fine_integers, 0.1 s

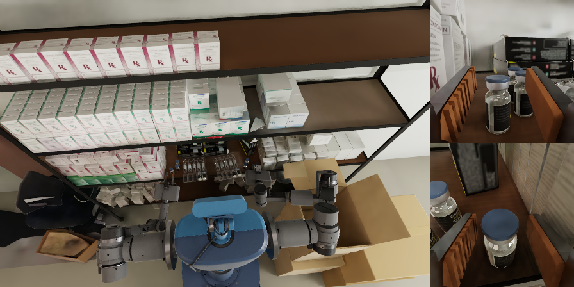R 463 -266 46, 90 -15 -41, -17 -99 -1, 33. L 455 255 53, 95 -20 26, -20 -98 -1, 32. Camera -175 25 1278, 56 -4 -83, -9 -100 -1
46346,-26587,4620,25625,-2200,16548,3331,45470,25510,5346,18165,-1944,23639,3233

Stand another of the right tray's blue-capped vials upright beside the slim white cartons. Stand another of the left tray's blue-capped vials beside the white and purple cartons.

46653,-26670,4929,26680,-2313,14953,3294,45482,25528,5339,18164,-1941,23634,3292
